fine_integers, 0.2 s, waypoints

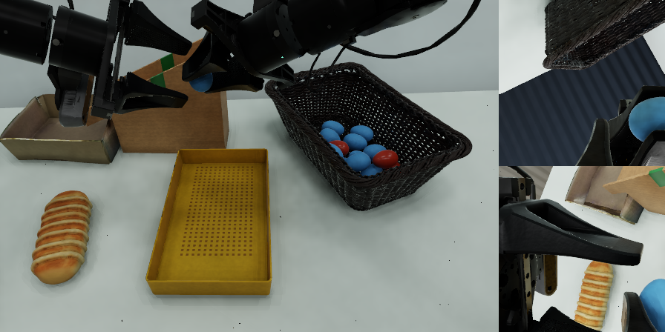R 416 75 215, 28 79 -55, 38 -62 -69, 26. L 409 102 222, 23 -86 -45, 89 0 45, 65. Camera 29 13 416, 75 2 -66, 1 -100 -2
41641,7506,21469,-21840,-2793,-5373,2593,40919,10240,22245,16483,12561,-4809,6515

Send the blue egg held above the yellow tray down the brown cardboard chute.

41636,7502,21451,-21823,-2799,-5360,1522,41495,9297,21536,16464,12565,-4812,6432
